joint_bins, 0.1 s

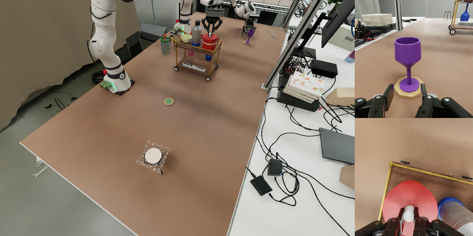R joints 30 23 16 -83 -6 106 120, 496 -64 317, 1 1 -100, -96 -28 -1, 18. L joints 33 64 2 -69 -65 88 135, 668 682 63, 26 -92 -31, -96 -27 0, 47. Camera 825 -1088 780, -30 52 -80, 87 49 -1

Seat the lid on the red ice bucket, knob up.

128 128 128 128 128 128 128 2 128 128 128 128 128 128 128 137
